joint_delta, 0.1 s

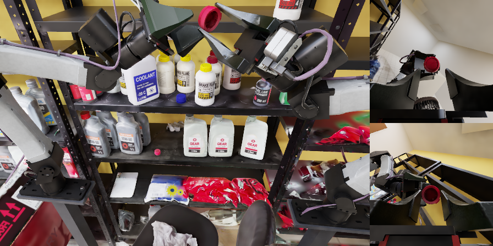R joints 76 64 46 58 -19 -62, 60 -48 372, -15 79 60, 32 -54 78, 47. L joints -68 78 59 54 18 -59, 75 -12 364, 0 -83 55, -69 40 60, 62. Camera -381 -48 460, 80 10 -59, 12 -99 -1

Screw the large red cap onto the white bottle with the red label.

R507496500519493495455 L500500500500500500499
